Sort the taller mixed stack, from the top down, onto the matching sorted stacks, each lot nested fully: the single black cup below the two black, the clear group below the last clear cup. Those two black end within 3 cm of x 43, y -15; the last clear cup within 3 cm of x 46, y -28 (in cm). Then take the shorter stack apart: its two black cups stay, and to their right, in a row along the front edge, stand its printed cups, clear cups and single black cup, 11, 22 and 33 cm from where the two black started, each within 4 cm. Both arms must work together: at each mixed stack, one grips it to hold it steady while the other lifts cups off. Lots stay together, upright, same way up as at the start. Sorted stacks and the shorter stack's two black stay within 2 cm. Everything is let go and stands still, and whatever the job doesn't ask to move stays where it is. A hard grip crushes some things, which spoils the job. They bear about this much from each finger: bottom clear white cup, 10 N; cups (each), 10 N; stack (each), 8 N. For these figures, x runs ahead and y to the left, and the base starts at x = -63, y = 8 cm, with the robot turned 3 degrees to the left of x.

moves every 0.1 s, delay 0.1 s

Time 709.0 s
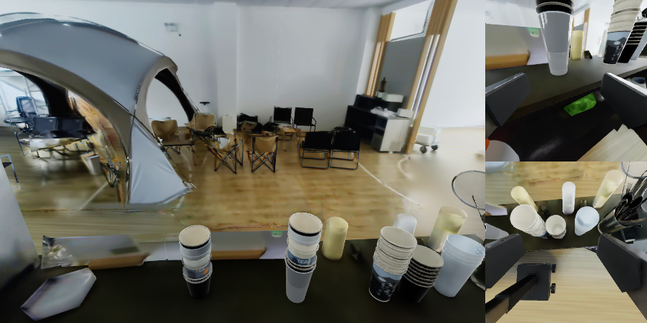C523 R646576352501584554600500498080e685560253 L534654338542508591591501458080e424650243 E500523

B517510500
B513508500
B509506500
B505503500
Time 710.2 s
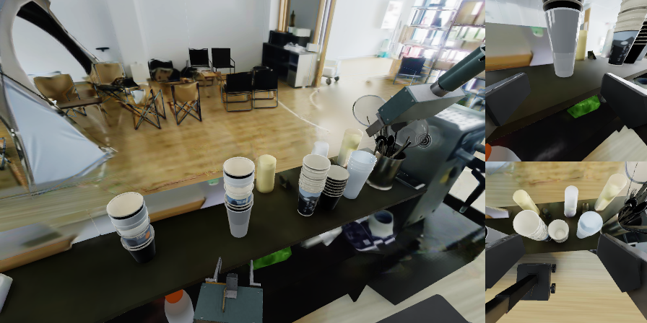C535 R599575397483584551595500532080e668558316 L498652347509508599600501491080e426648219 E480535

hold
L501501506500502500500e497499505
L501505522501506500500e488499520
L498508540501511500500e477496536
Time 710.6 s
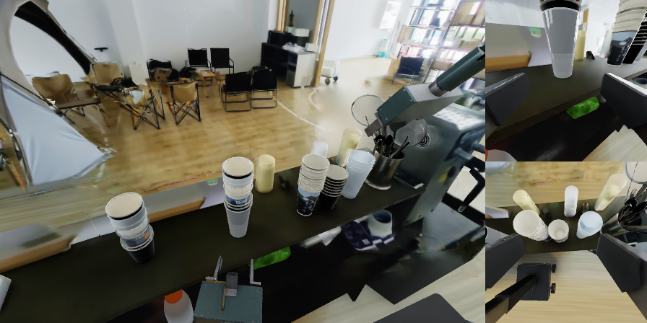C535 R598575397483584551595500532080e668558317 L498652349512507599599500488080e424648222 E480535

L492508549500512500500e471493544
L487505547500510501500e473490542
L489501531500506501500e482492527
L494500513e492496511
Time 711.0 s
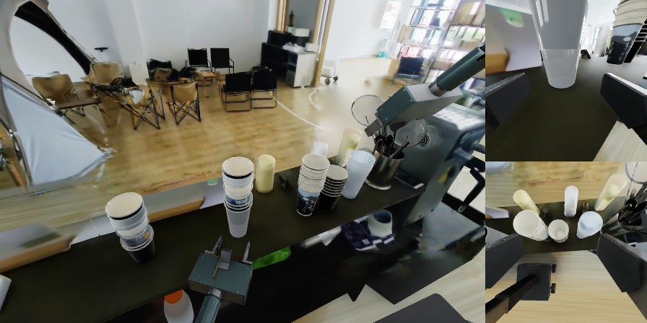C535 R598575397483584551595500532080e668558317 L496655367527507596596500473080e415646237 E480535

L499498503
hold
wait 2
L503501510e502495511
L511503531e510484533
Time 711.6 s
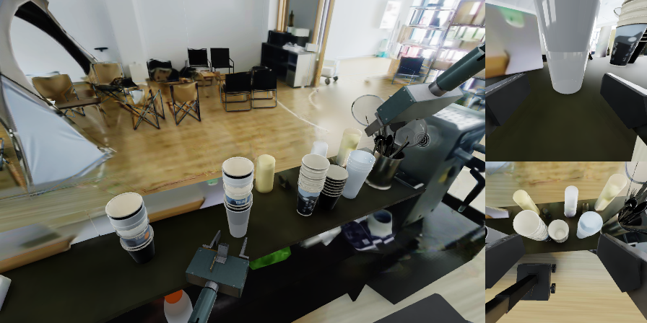C535 R598575397483584551595500532080e668558317 L495656370528508596596500472080e414644242 E480535

L516499546e517474548
L512495537e514477538
L506496517e507489517
L501496504
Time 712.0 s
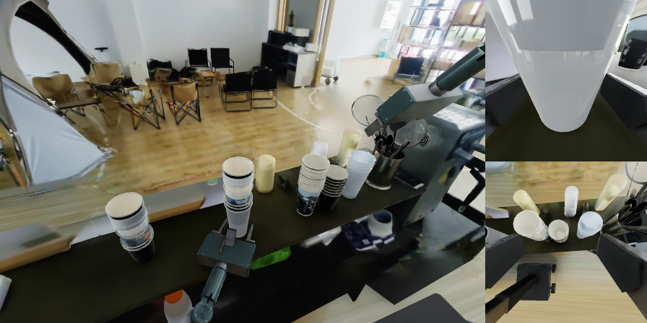C535 R598575397483584551595500532080e668558317 L500656384528507596596500471080e419637255 E480535

L500500500
hold
hold
hold
R500500500500500500460 L500499500500500500479
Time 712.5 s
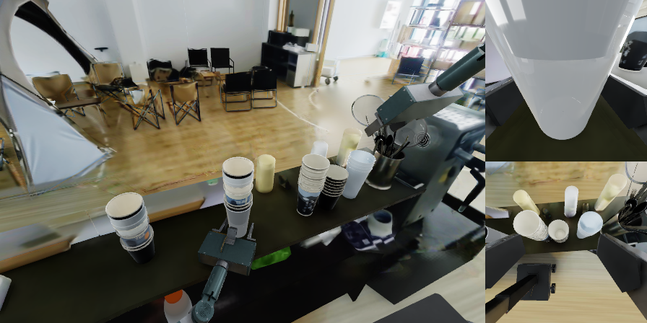C535 R598575397483584551595500532080e668558317 L501656385528507596596500472080e420636256 E480535

R500500500500500500460 L500499500500500500479
R500499500500500500464 L500500500500500500493
R500499500500500500478
R500500500500500499492
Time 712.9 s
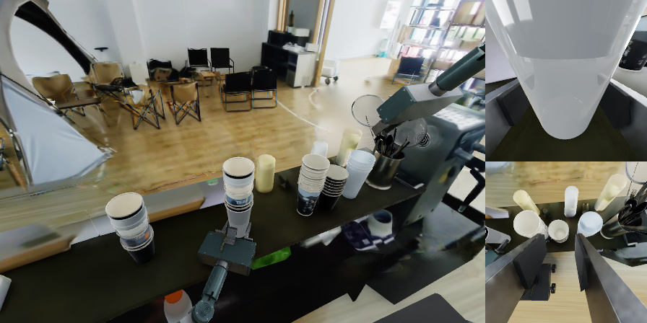C535 R598574397483584551595500532028e668558317 L501656385528507596596500472063e420636256 E480535

hold
hold
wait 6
R496501501500500501500e499500501
R483505504499499504500e494504509
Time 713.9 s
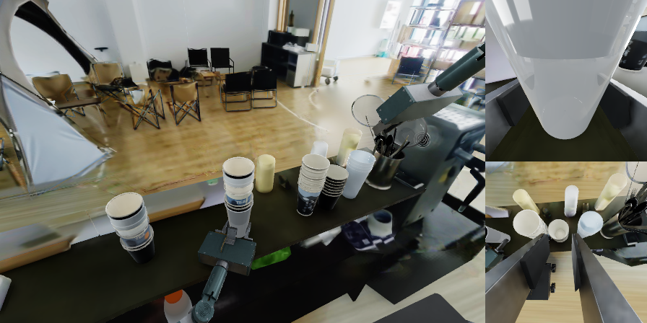C535 R597575397483585551595500533024e667559319 L501656385528507596596500472063e420636256 E480535

R465509506497497506500e486509520
R446512506495495507500e476511531
R431514504495494507500e468509537
R419512501495493506500e460504540
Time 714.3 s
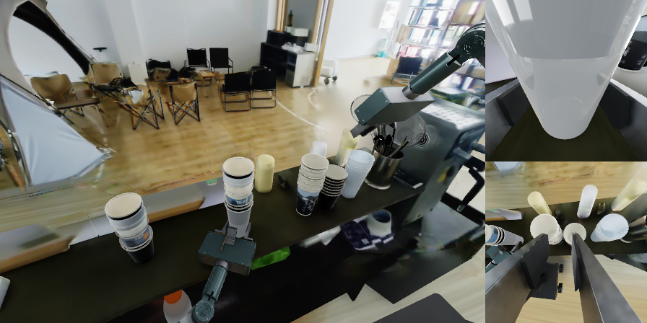C535 R580579400473585545592510537024e660562328 L501656385528507596596500472063e420636256 E480535

R412510494496492504500e453497542
R409508488498491501500e447490540
R412509483499491497500e443482536
R416505480501492496500e441475531
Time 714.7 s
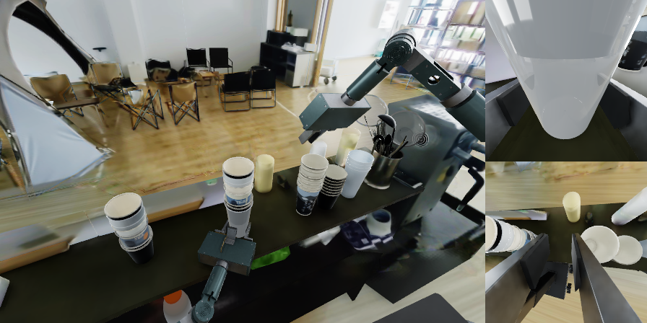C535 R543584398465586538587516546024e640560344 L500656385528507596596500472063e420636256 E480535

R428504479504493494500e445471522
R442504480505494493500e450470515
R454504483505495493500e458473509
R467502488505496495500e468479505
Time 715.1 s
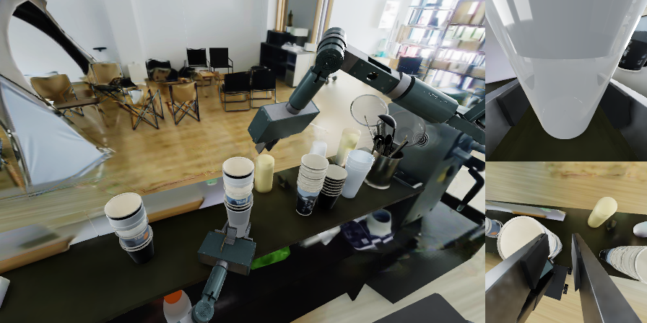C535 R514586390469587539584506554024e619549354 L500656385528507596596500472063e420636256 E480535

R482501493504498497500e482487502
R494500497e493495501
hold
hold
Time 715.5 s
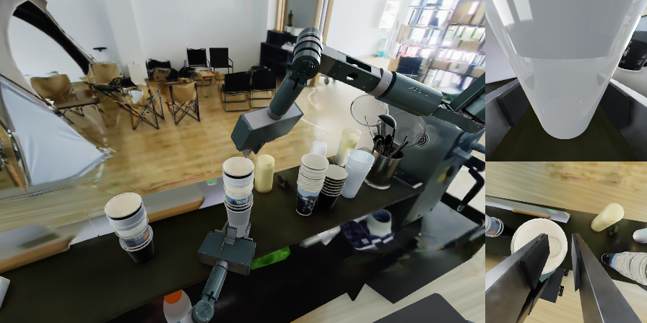C535 R507587388471586542582500557024e611544355 L500656385528507596596500472063e420636256 E480535

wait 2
R500509502e501504501
R501525505e504512501
R502528504e505513501
R502515501e503506501
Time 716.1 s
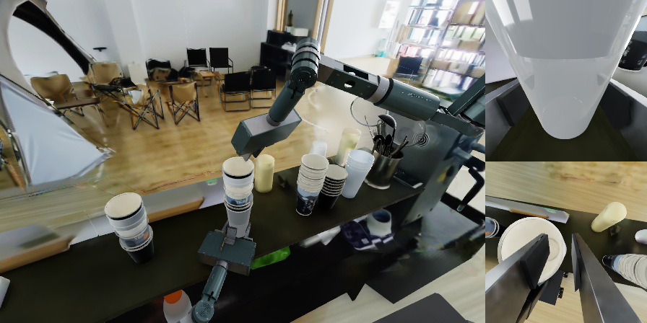C535 R507593389471586542582500557024e612546355 L500656385528507596596500472063e420636256 E480535

R501504500
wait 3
R500499499
R500498499
R499498499500500500482
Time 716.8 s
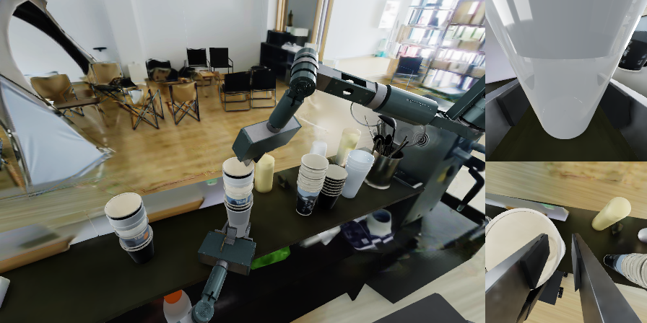C535 R508595389471586542582500557024e612548355 L500656385528507596596500472063e420636256 E480535

R500499499500500500482
hold
hold
hold
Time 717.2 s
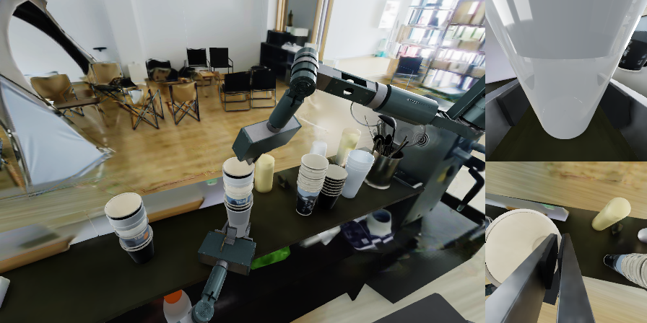C535 R508595389471586542582500557005e612547355 L500656385528507596596500472063e420636256 E480535

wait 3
R500494500
R499488500
R499486500
R500486500
R500485500
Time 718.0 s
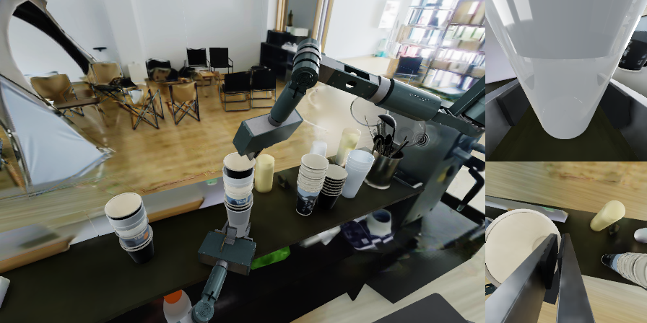C535 R508591389472586542583500556005e612546355 L500656385528507596596500472063e420636256 E480535

R499487500
R499493501
hold
hold
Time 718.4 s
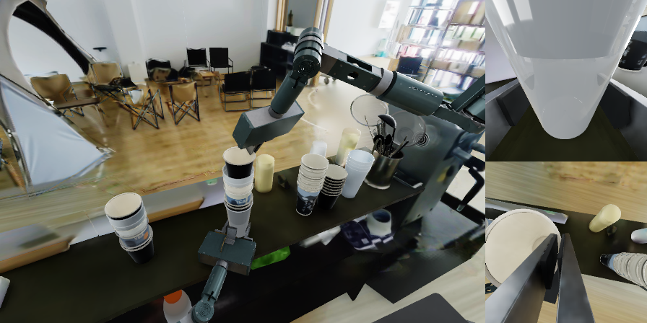C535 R508587390472586542583500556005e611543355 L500656385528507596596500472063e420636256 E480535

hold
R501482501e497492499
R501448500e492477496
R500441498e491473495
R499468498e495485497
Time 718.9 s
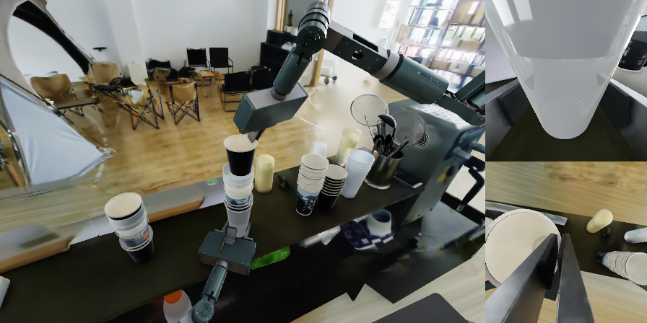C535 R509574389472586542583500556005e610539354 L500656385528507596596500472063e420636256 E480535

R500493500
hold
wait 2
R505500504e504501500
R521502516500502500500e518503498
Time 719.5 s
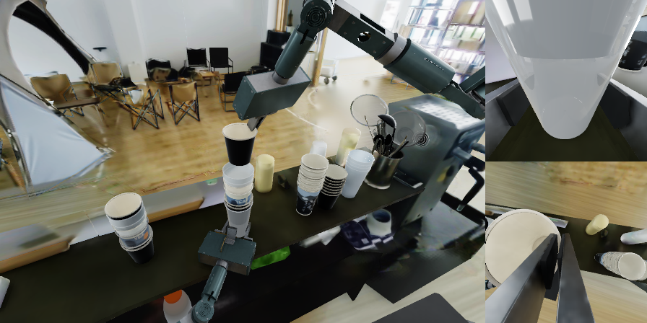C535 R508568389471586542582500557005e611536353 L500656385528507596596500472063e420636256 E480535

R543505530500505500500e535507494
R564508539500507501500e549511489
R580510543499508501500e559513482
R592513541499509500500e562514475
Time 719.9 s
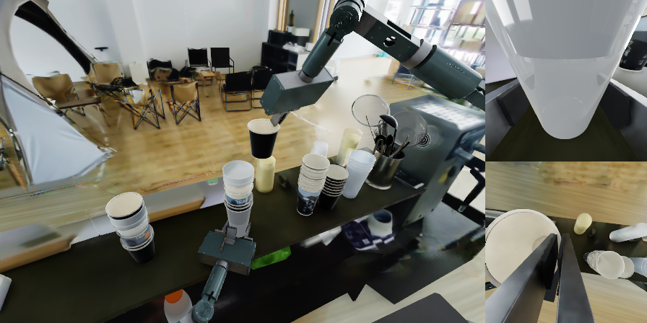C535 R529571402474586544586500551005e625540349 L500656385528507596596500472063e420636256 E480535

R598516535500509500500e562516468
R600518527500509500500e559516463
R594518518500509500500e551514461
R581516510500508500500e541512464
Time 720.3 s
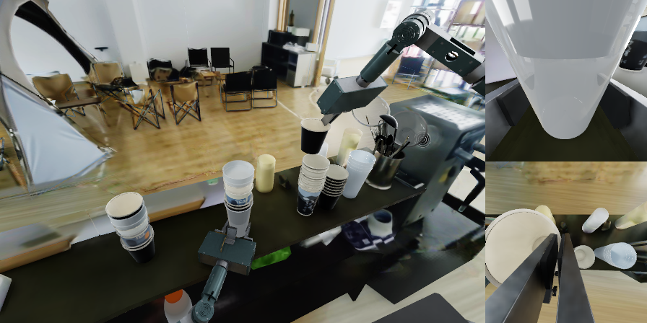C535 R570578415479586547592500540005e649546336 L500656385528507596596500472063e420636256 E480535

R563513504500506499500e529509471
R539508501499504499500e517505482
R515503500e507502493
R502500500
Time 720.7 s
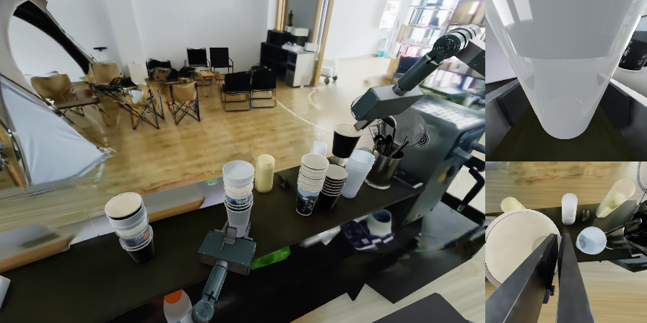C535 R593583417484586548595500532005e661550325 L501656385528507596596500472063e420636256 E480535

hold
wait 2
R500517503e503504497
R500555508e507512494
R500581505e509516491
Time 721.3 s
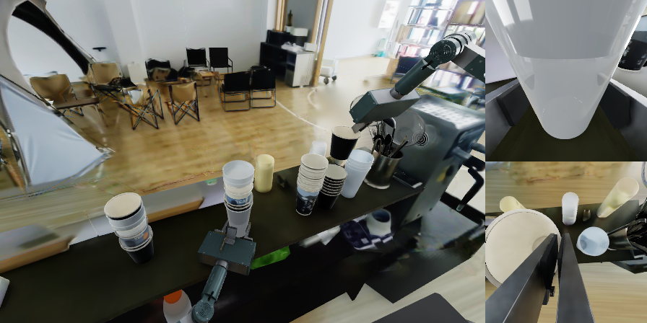C535 R592589419483586549594500533005e661551325 L500656385528507596596500472063e420636256 E480535

R504571498e508512491
R502531497e504505495
R501506498
hold
